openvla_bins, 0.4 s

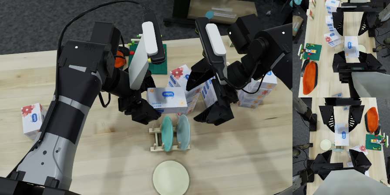R 123 11 614, -64 46 62, -13 -86 50, 84. L 27 9 604, 67 30 68, 12 86 -50, 58. Camera 768, 0 -49 -87

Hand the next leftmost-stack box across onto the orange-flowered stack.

98 130 125 130 126 126 228 128 128 128 128 128 128 115
